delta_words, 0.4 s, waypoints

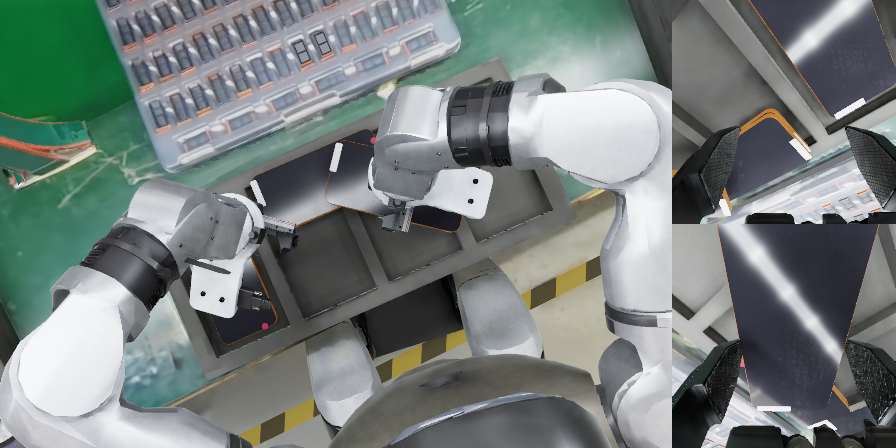R 33 666 71, 0 100 -2, -24 -2 -97, 74. L -137 665 17, 2 100 1, -97 1 26, 81. Camera 741, -6 100 4, 100 6 0

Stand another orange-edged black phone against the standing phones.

R left 44 up 5 near 8 tipaway 1 ccw 20 close 41 L left 24 down 6 near 27 tipnear 1 ccw 20 open 1
